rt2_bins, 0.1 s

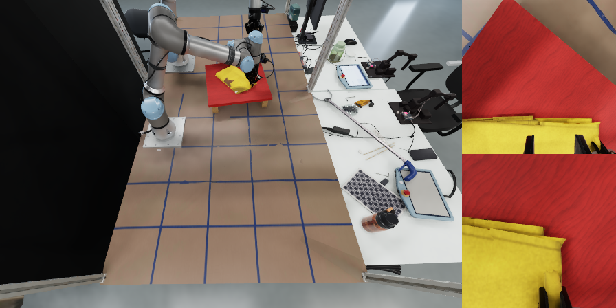R 580 -73 129, 0 0 -100, 72 -70 0, 12. L 593 142 305, 0 -26 -97, 71 -68 18, 35. Camera 468 -1109 985, -3 50 -87, 100 0 -3

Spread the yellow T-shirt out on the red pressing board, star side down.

0 128 128 128 128 128 128 255 128 128 128 128 128 128 155
